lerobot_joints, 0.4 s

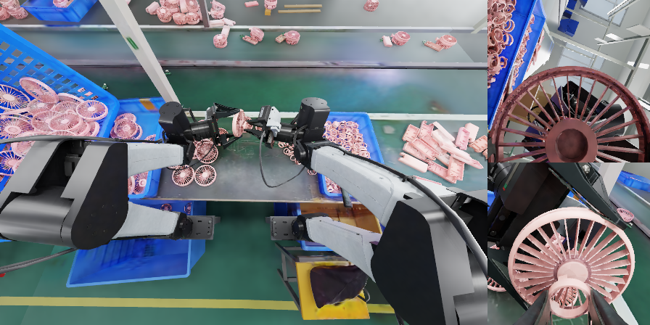R joints 8 82 36 22 -61 -39, 316 -21 176, 33 92 -20, 92 -26 30, 25. L joints -5 96 33 57 70 -108, 326 20 175, 24 -97 -3, 39 7 92, 88. Camera 50 -5 554, 35 0 -94, 1 -100 0
{"right_j1.pos": 7.5, "right_j2.pos": 81.9, "right_j3.pos": 35.6, "right_j4.pos": 22.0, "right_j5.pos": -61.0, "right_j6.pos": -39.3, "right_grip.pos": 26, "left_j1.pos": -5.3, "left_j2.pos": 95.6, "left_j3.pos": 33.0, "left_j4.pos": 57.4, "left_j5.pos": 70.3, "left_j6.pos": -108.1, "left_grip.pos": 90}

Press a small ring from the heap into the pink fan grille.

{"right_j1.pos": 7.4, "right_j2.pos": 81.5, "right_j3.pos": 35.5, "right_j4.pos": 23.4, "right_j5.pos": -61.6, "right_j6.pos": -39.1, "right_grip.pos": 0, "left_j1.pos": -5.3, "left_j2.pos": 95.6, "left_j3.pos": 33.0, "left_j4.pos": 57.4, "left_j5.pos": 70.3, "left_j6.pos": -108.1, "left_grip.pos": 49}
